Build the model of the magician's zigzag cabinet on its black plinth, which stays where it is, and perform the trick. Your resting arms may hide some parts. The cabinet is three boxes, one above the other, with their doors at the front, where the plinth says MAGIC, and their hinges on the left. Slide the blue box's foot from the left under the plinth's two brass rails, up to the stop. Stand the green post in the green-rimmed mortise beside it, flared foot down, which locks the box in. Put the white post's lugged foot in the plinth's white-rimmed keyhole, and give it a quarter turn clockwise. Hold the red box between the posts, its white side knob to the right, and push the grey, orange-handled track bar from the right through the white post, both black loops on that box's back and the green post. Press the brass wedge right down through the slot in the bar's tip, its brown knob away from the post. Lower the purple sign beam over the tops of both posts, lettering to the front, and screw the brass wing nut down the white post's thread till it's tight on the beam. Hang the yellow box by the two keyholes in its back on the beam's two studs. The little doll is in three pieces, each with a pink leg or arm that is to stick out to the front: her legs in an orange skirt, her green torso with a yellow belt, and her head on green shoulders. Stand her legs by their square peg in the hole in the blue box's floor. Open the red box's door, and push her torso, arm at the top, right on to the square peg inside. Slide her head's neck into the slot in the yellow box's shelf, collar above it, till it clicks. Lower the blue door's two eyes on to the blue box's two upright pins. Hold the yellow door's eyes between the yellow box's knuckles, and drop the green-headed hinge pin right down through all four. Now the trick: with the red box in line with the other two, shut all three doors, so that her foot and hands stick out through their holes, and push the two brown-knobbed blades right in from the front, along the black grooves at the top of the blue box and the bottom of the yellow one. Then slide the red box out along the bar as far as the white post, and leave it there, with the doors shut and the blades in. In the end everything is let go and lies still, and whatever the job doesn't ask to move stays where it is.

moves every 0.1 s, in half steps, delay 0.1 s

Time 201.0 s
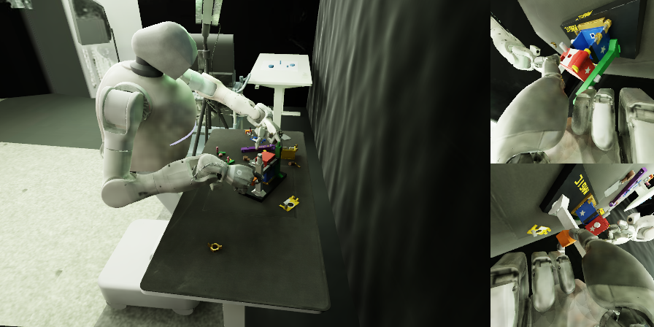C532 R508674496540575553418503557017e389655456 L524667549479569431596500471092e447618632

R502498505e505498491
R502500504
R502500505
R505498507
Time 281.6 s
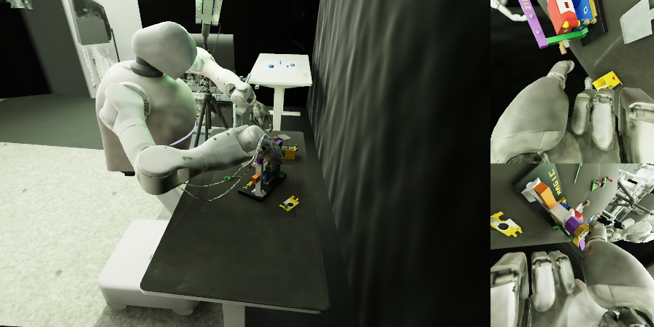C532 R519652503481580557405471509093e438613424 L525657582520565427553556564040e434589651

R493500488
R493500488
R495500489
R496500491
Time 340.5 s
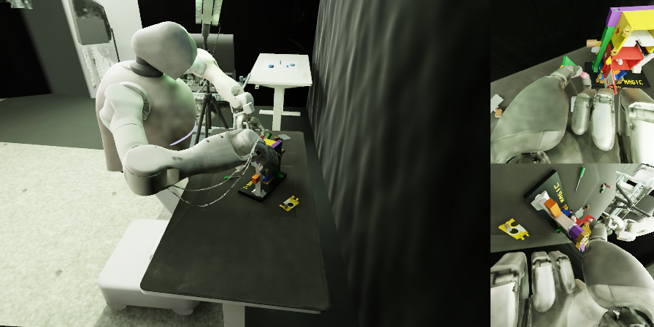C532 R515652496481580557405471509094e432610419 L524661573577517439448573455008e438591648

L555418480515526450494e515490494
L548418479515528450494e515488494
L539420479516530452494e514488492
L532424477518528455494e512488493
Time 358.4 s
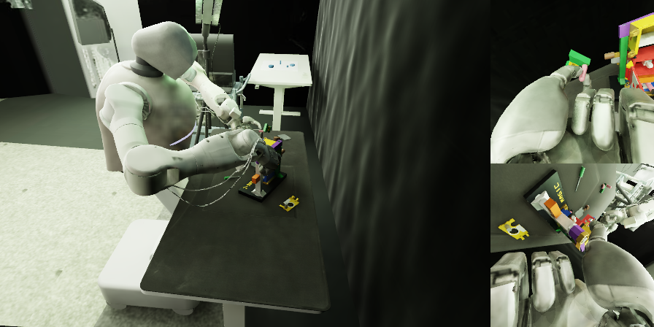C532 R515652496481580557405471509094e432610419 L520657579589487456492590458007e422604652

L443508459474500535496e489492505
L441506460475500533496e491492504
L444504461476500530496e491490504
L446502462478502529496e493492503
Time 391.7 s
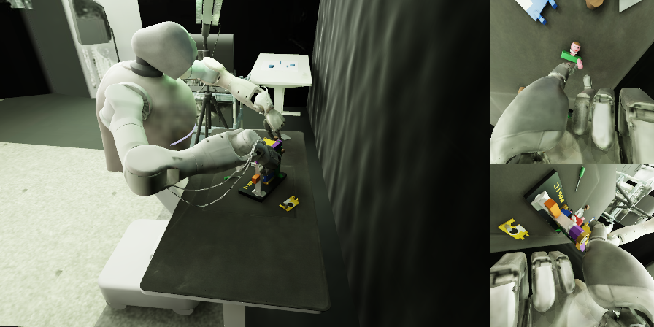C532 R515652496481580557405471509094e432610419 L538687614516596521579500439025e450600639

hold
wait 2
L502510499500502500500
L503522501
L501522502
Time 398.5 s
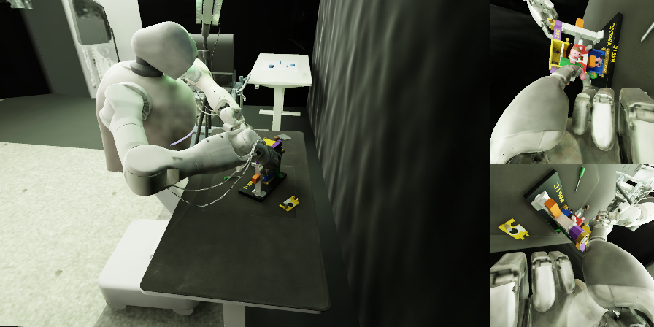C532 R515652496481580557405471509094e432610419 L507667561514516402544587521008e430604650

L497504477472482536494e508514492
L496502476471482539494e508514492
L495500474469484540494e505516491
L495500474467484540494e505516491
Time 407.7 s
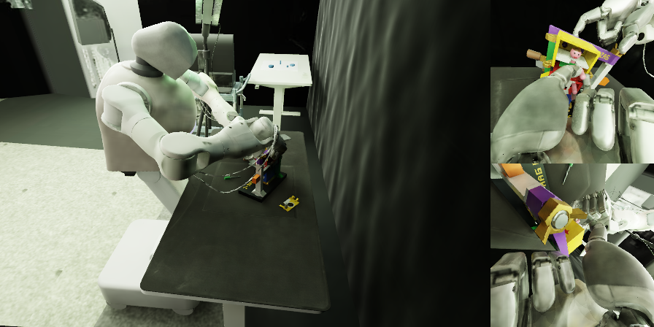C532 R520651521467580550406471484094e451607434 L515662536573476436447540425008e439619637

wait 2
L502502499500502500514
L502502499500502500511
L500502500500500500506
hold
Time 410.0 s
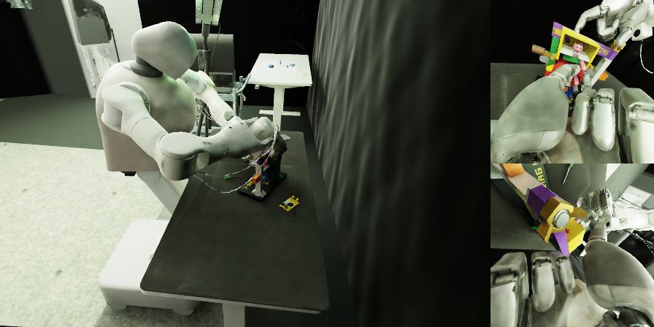C532 R520651521467580550406471484094e451607434 L511664541573476436447540425015e436618640

L493502505
L495502504
L495502504
L497502503
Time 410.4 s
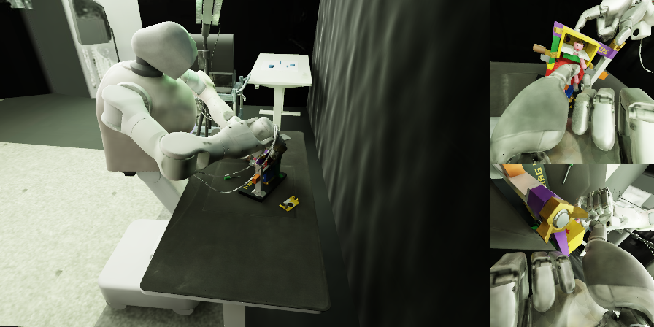C532 R520651521467580550406471484094e451607434 L510665542573476436447540425015e436617641

Le507492501
Le507492501
hold
hold
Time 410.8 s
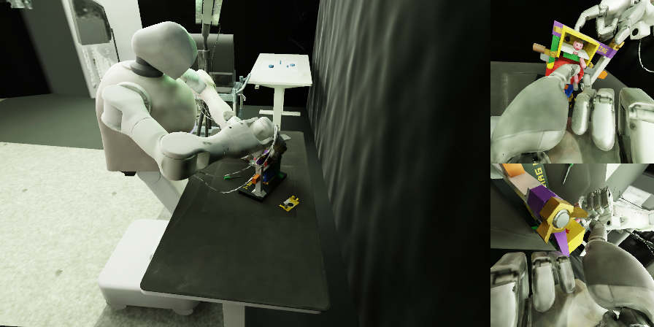C532 R520651521467580550406471484094e451607434 L509665542572476435447540425015e436616641

hold
R511472484
R521444467
R516462478
R506492493
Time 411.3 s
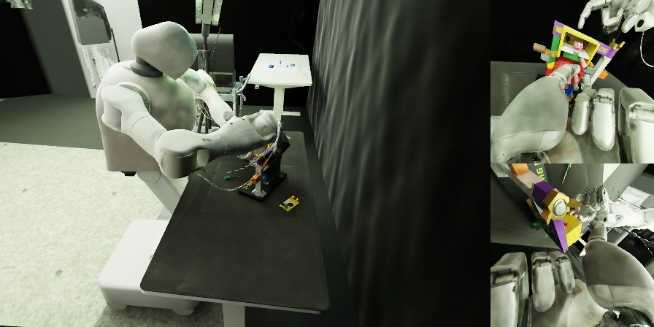C532 R522645517467580550406471484094e452605433 L509665542573476436447540425015e436616641

R500500500
hold
hold
L497498499e498500501
L495496498505502496500e495502502
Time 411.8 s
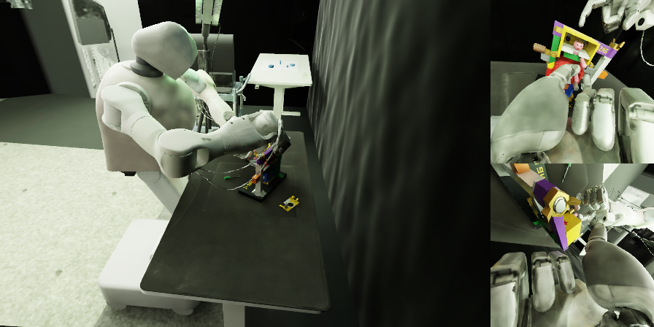C532 R522644517467580551406471484094e452604433 L509665542573476436447540425015e436616641

L489492496507508490500e491502504
L485490496509510485500e487504506
L483490496512512484500e483506505
L483490501515512480500e479506507
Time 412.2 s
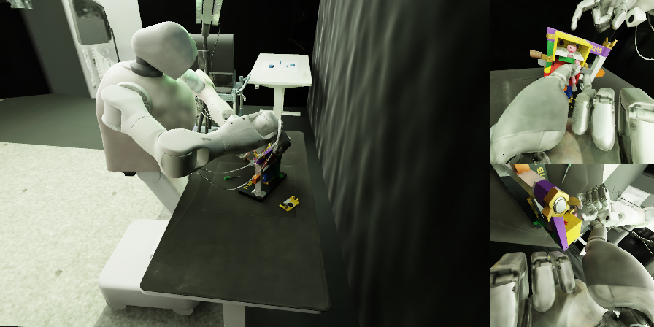C532 R522644517467580550406471484094e452604433 L507662541567474430447549431015e434617642

L485488505518512477500e475504509
L484492509524512474500e474504509
L487494515527512473500e472502510
L494496522530510469500e472500510
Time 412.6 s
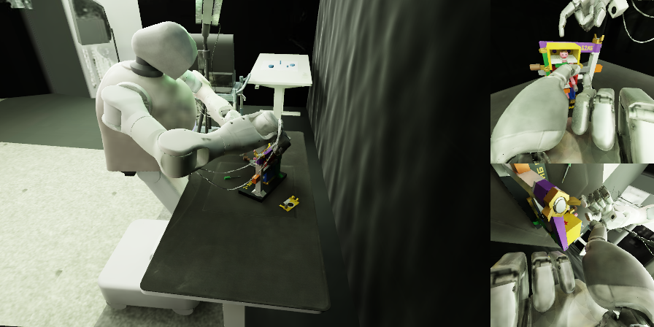C532 R522644517467580550406471484094e452604433 L504660542555474420453569445015e429618644

L499498529532506469500e472500510
L504498533535504470500e470498511
L509498540536502471500e472498510
L513498545536500471500e474496509
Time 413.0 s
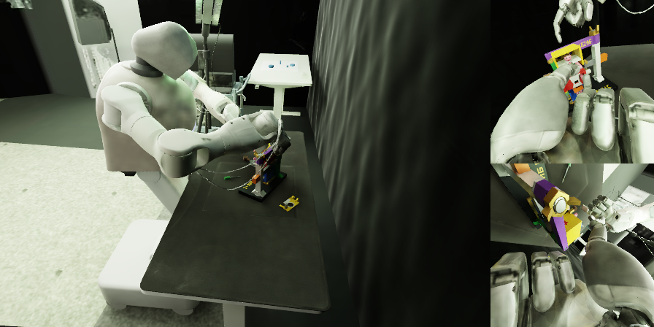C532 R522644517467580550406471484094e452604433 L505658549546483413470590467015e423618646

L516498546536498471500e475494509
L517494545532498473500e477494508
L519492544531496476500e481494506
L518492540526496480500e483494505
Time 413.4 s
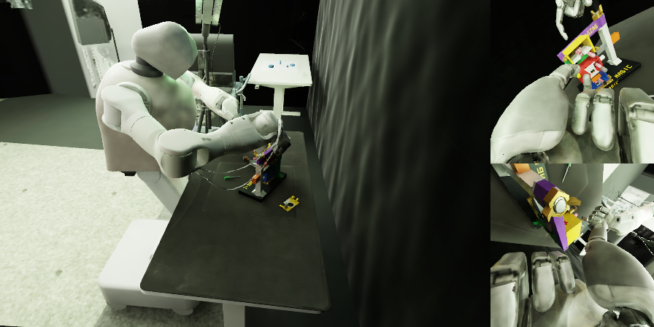C532 R522644517467580550406471484094e452604433 L509656559545497411491599492015e418617648

L514492533521496484500e486496504
L509494525517496488500e491496504
L505496515508498494500e495498502
L502498505e498500501
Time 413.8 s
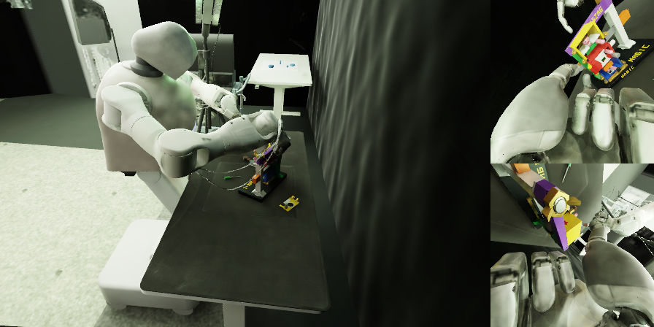C532 R522644517467580550406471484094e452604433 L511654565547504412502600506015e415616649

hold
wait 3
L502504504502500499500e500500500
L506514515507498497500e497502499
L511524530515494494500e493502499
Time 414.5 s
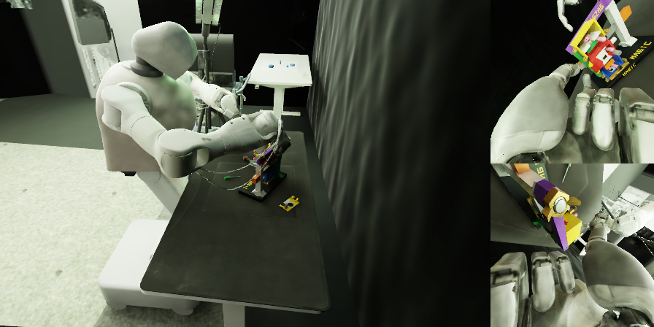C532 R522644517467580550406471484094e452604433 L512655566548506412503600508015e414616649

L514534546520492491500e489504500
L517544560526490489500e487504499
L519550573534490487500e485506500
L517554584537490486500e482506499
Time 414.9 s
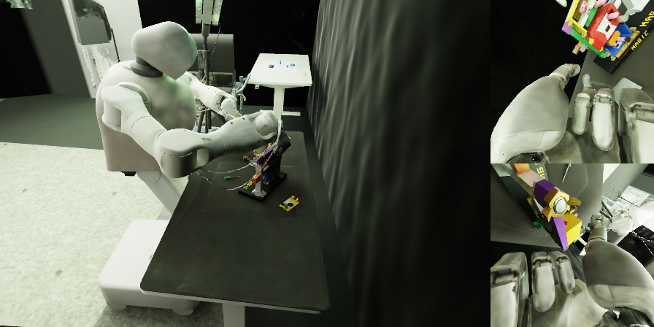C532 R522644517467580550406471484094e452604433 L515663577554517418510596526015e412617649

L512556593540488487500e480504498
L506556600545490487500e478504499
L502552604548492485500e476504500
L496548606550494485500e475504498
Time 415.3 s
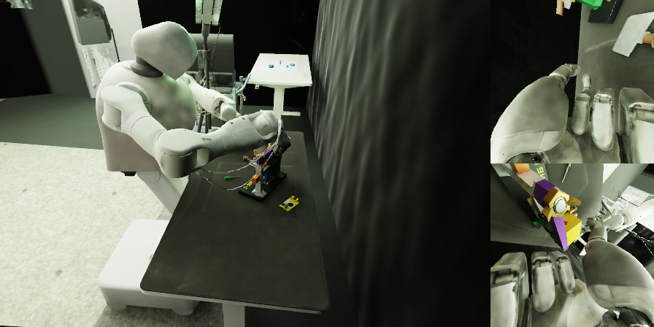C532 R522644517467580550406471484094e452604433 L518675598563536431517580557015e407618649

L490544607551496487500e473502499
L484538603552498488500e475500498
L481532596550500489500e476500500
L478526588546502491500e476500500
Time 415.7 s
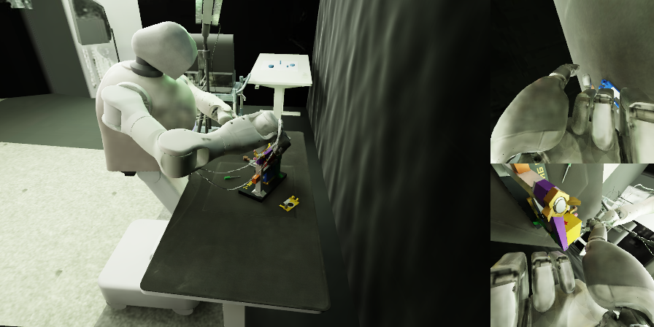C532 R522644517467580550406471484094e452604433 L516683618568551448521554581015e403618648

L474522579545504493500e476498500
L472518571543506494500e478498499
L475514559537506495500e480498500
L477512547530506498500e484498498
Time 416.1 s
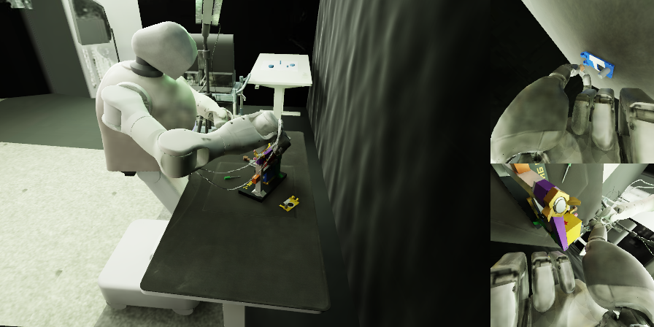C532 R522644517467580550406471484094e452604433 L510688637571563468527518594015e397618648

L479508537523506499500e487498499
L484506524519506498500e491498500
L492504512511502500500e496500500
L498502505e497500499
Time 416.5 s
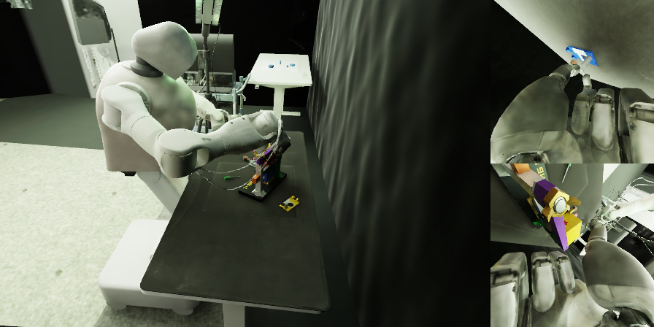C532 R522644517467580550406471484094e452604433 L506690644570567475531502595015e395617648

hold
hold
hold
hold
L505510498502502499513
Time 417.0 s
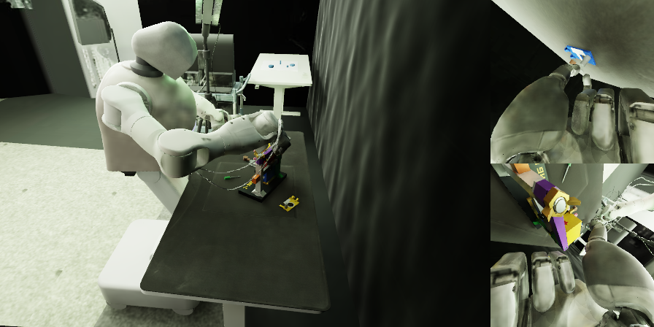C532 R522644517467580550406471484094e452604433 L506690644570567476531501595015e395618648

L511520495502502499513
L510516493500500500506
L508514494
L509518496e498528481
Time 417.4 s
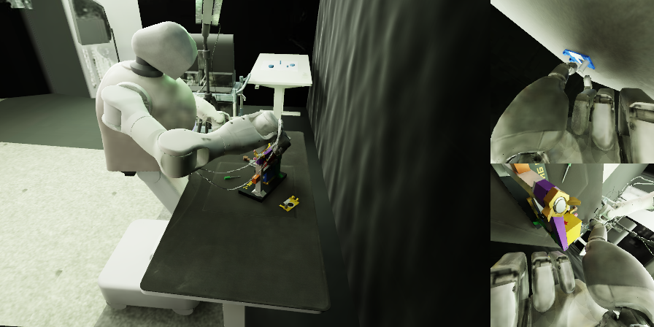C532 R522644517467580550406471484094e452604433 L508693644570567476531500595026e396621646

L511518495e497530479
L507512497
L501502497
L499500498
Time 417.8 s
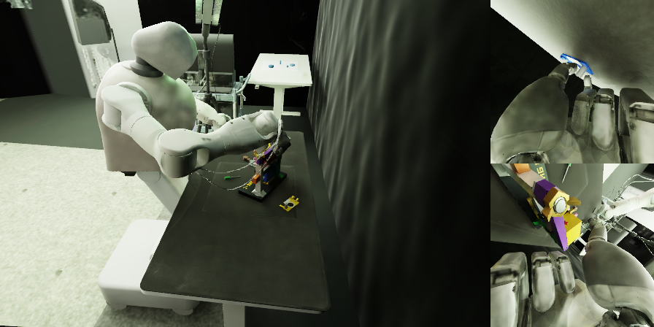C532 R522644517467580550406471484094e452604433 L509696643570567476531501595026e396625643

L506500499500502500492
L511500500500502500492
L506500499500500500478
L502500499500500500481
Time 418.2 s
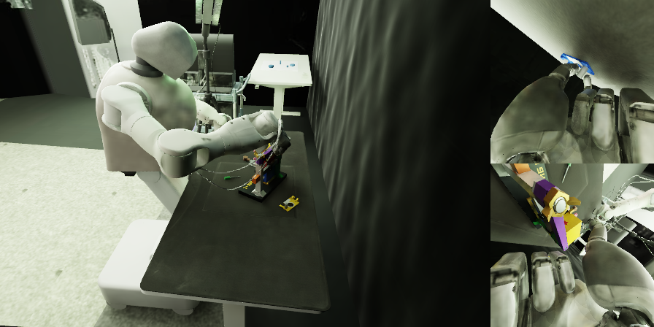C532 R522644517467580550406471484094e452604433 L510696643570567476532500595015e397626643

L500502500500500500491
L500502500500500500491
L499500498500500500491
L499470498
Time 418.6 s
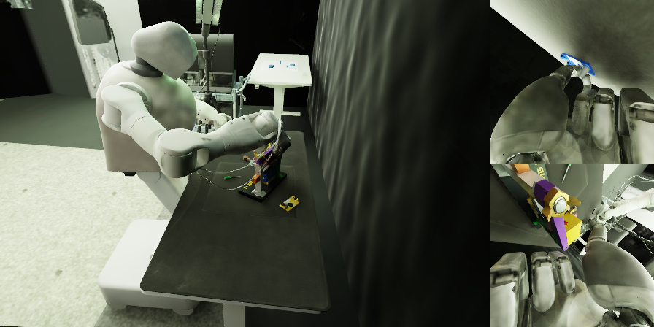C532 R522644517467580550406471484094e452604433 L511696643570567476532500595011e397625643

L500440500
L499460503
L499492503e493500499
Le495508493
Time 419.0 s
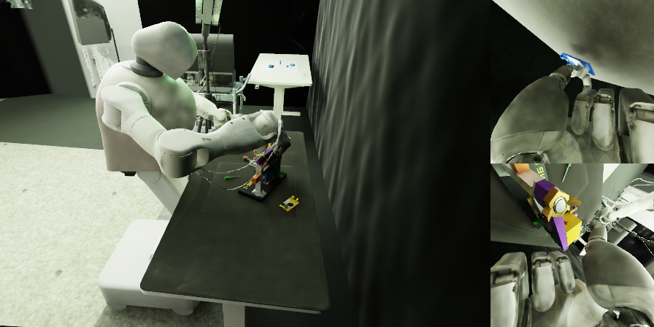C532 R522644517467580550406471484094e452604433 L510689643570567476532500595011e396621646

hold
hold
hold
L501500497e502502499
L504500489496498500491e504502500
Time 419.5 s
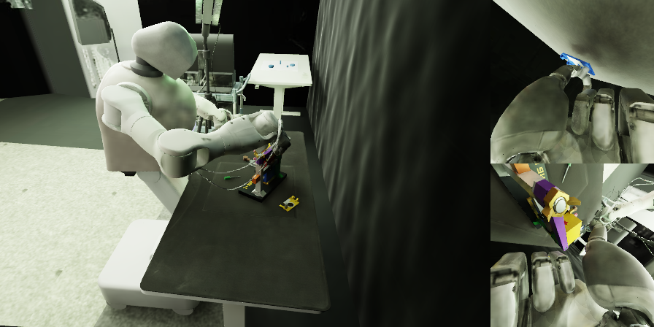C532 R522644517467580550406471484094e452604433 L510689643570567476532500595011e395621646

L508500479489498500491e508502499
L512502468483500501491e513504499
L515502459480500500491e515504500
L518500451476498500491e520504500
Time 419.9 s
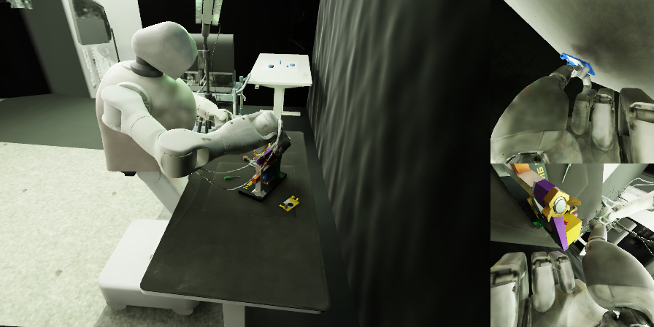C532 R522644517467580550406471484094e452604433 L512689638570565470531510595011e397622646

L521500443471498499491e524504500
L522498436470500500491e526504500
L522496431467498504491e528504499
L521496423465498504491e530502500
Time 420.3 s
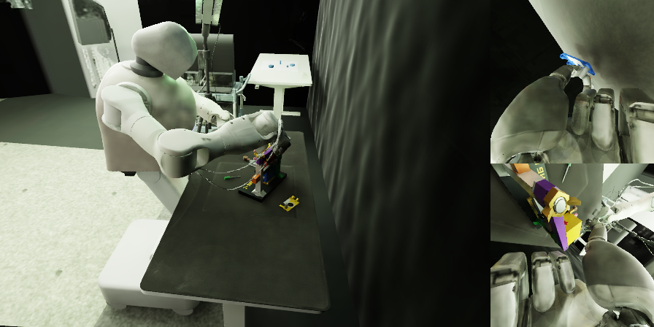C532 R522644517467580550406471484094e452604433 L516689625570557457529531590011e402623645

L518494422463498505491e532500499
L516492421462498508491e532498499
L512492418463498510491e535498500
L510490417461498511491e535496500
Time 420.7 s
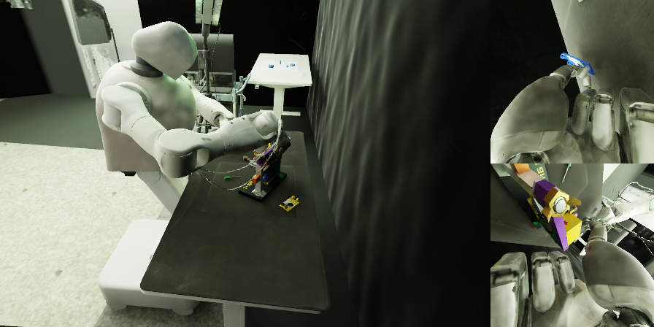C532 R522644517467580550406471484094e452604433 L520688608568547444525557578011e409623645

L506488419462498512491e535494500
L502488420463498516491e535492500
L497490423464498518491e535490500
L492490427467498519491e535488500
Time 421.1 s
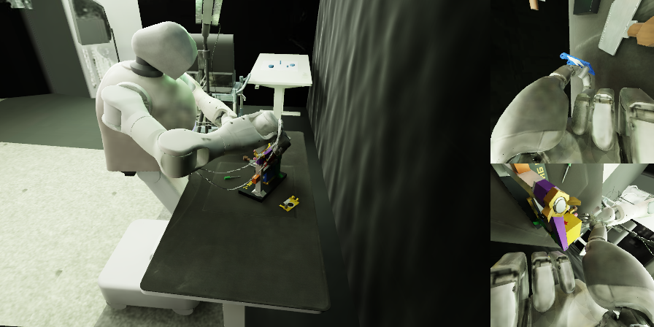C532 R522644517467580550406471484094e452604433 L520687590564536432516580558011e417621645

L488488433469496520491e532486499
L485488437469496520491e532486499
L483490442472496521491e530484500
L481490447475496522491e530484500
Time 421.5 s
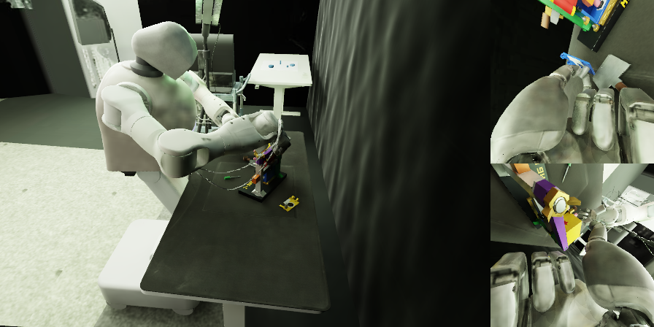C532 R522644517467580550406471484094e452604433 L517685576561529426500593537011e424618645

L480492454479496522491e526484500
L478494459480496524491e526484500
L478494464482496523491e522482499
L478494470485496520491e520484500
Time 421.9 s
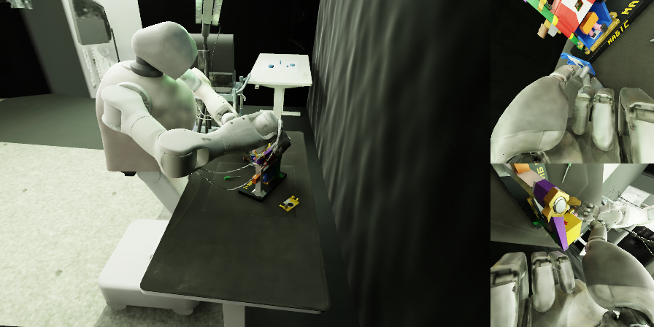C532 R522644517467580550406471484094e452604433 L512685566558528423481596520011e430615645

L478494475486494519491e518484501
L481494478488494518491e515486500
L484496483492496517491e513488501
L485498487493498514491e511488500
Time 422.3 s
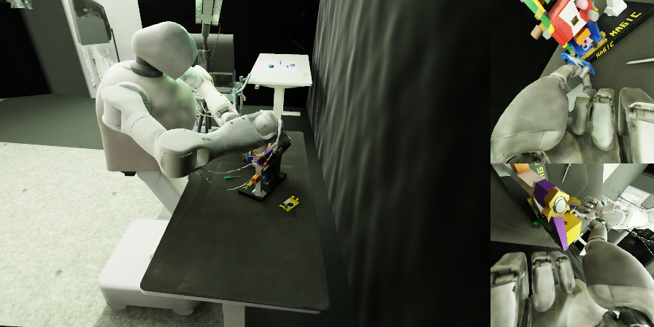C532 R522644517467580550406471484094e452604433 L507684561557528423467594510011e433612645

L487498490493498510491e509490500
L490498493496498506491e504494500
L496498495e502498499
Le502498499
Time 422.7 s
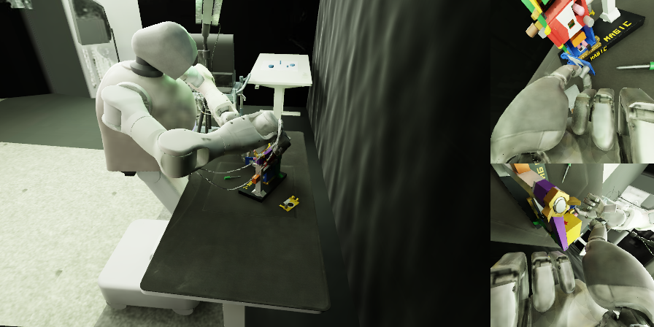C532 R522644517467580550406471484094e452604433 L505684559556529423460592506011e435610645

hold
hold
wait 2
L501500497
L502500495498500501491
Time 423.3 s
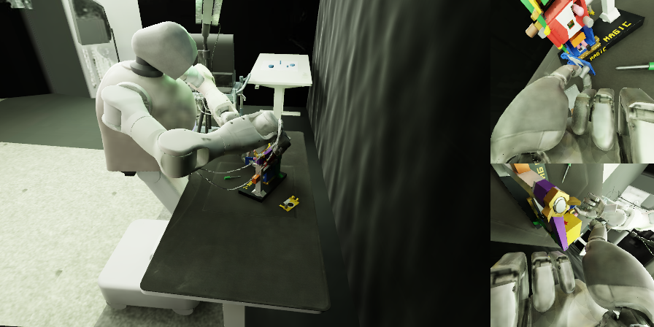C532 R522644517467580550406471484094e452604433 L505684559556530423460592506011e435610645

L504500494
L504500494497498499491
L504500494
L504500494
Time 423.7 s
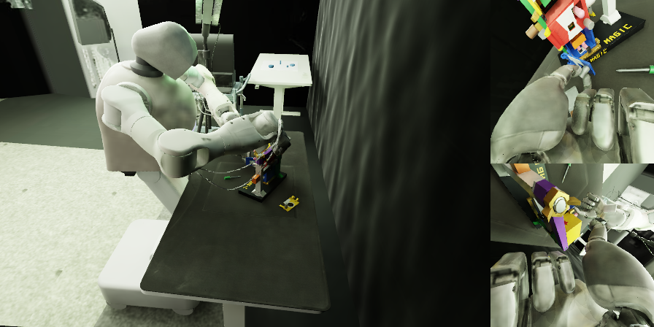C532 R522644517467580550406471484094e452604433 L506684558557528423460592504011e435611644

L504500494
L504500494
L505500496e512494497
L505500496e514492496
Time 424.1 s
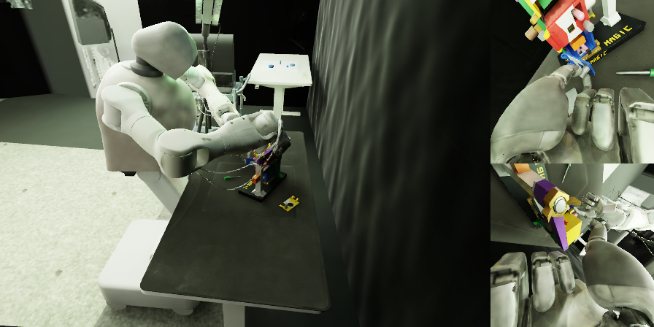C532 R522644517467580550406471484094e452604433 L506684557557528423460592504011e436611644

L506498493
L506500493
L504500494
L501502497
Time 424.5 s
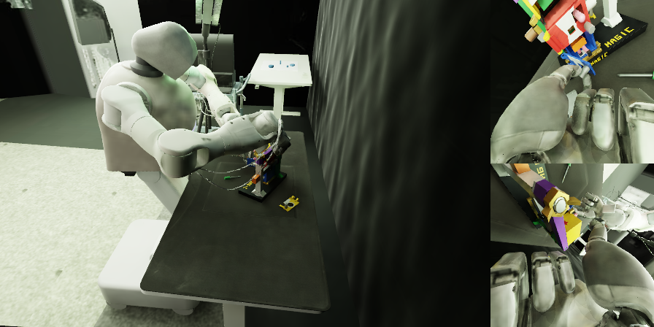C532 R522644517467580550406471484094e452604433 L507684556557528423460592504011e438611643

hold
L500504500
L500506500
L502508499
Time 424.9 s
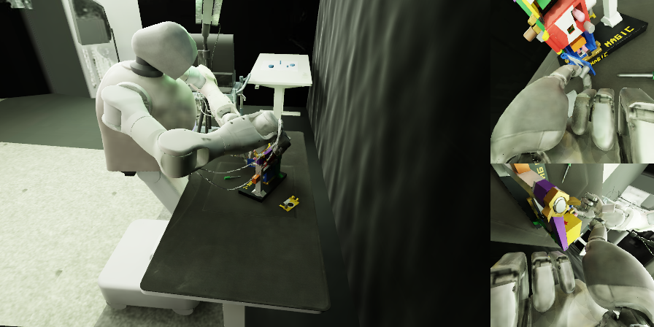C532 R522644517467580550406471484094e452604433 L507685556557528423460592504011e438611643

L501508497
L499506498e510492498
L500506500e510492498
L502504499
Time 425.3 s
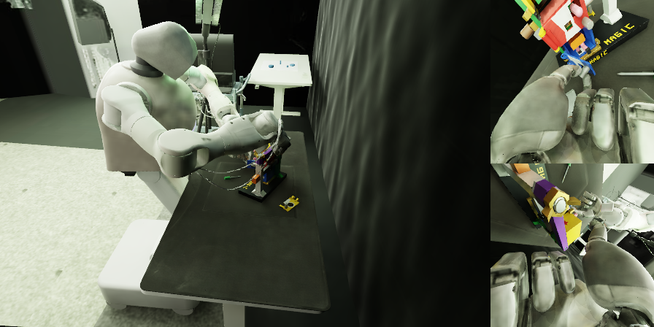C532 R522644517467580550406471484094e452604433 L507686555557528423460592504010e439611642

L499506498
L500508500
L500506500
L500500500
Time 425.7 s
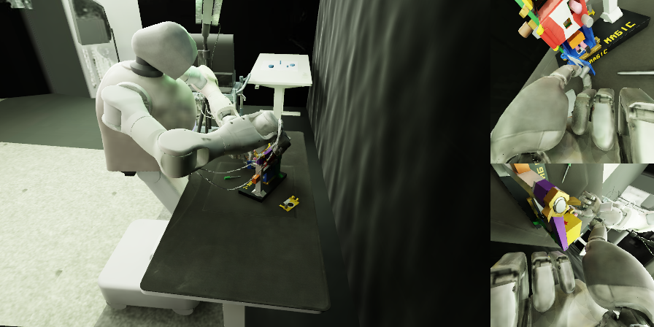C532 R522644517467580550406471484094e452604433 L507687555557528423460592504010e440611642

hold
L498500501
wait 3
L500500500500500500520
L500500500500500500520
L500500500500500500515
hold
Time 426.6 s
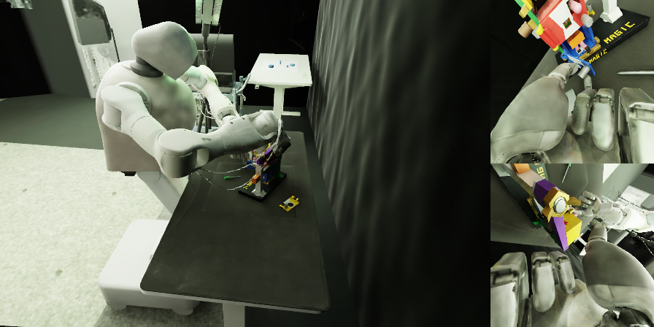C532 R522644517467580550406471484094e452604433 L507687555557528423460592504024e439611642

hold
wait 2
L485476522
L470454541
L482472530
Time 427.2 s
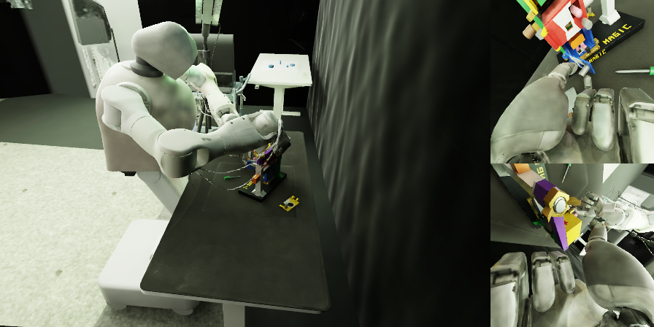C532 R522644517467580550406471484094e452604433 L505684558557528423460592504026e438609644

L497494508
hold
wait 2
L501504502500498504500e502500499
L500512504497494514500e505502498
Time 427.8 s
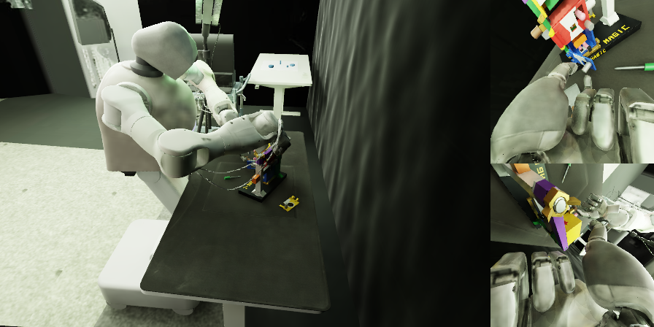C532 R522644517467580550406471484094e452604433 L503682561557529423460591504026e435606647

L497522508492488527500e508504494
L495526509491482539500e512506493
L493526505487478545500e515506489
L493520499480476550500e517506488
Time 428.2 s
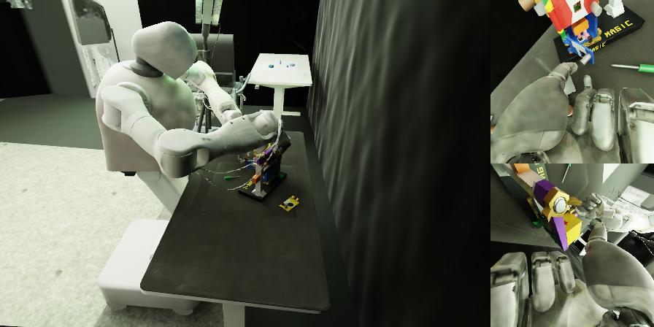C532 R522644517467580550406471484094e452604433 L502687563558538428439579493026e437606645

L492510492478474553500e516508486
L495498485475474552500e516508486
L501488482473476549500e516506486
L506480480473478542500e517504488
